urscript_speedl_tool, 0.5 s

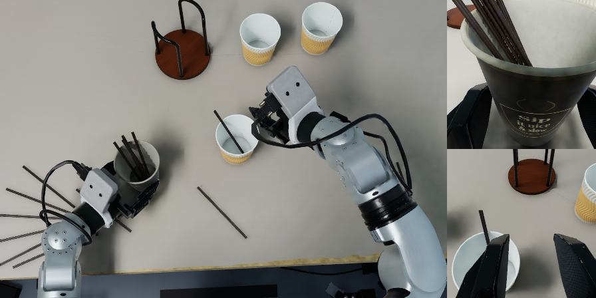R 60 797 346, -60 54 60, 72 3 69, 32. L -139 898 265, 63 26 73, 76 -1 -65, 61. Camera 939, 0 95 32, 100 0 0

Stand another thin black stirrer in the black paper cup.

speedl(in_tool([-0.079, 0.066, -0.044, -0.11, -0.26, 0.10]), a=5) # right
rq_move(156) # right
speedl(in_tool([0.000, 0.000, 0.000, 0.00, 0.00, 0.00]), a=5) # left
rq_move(74) # left
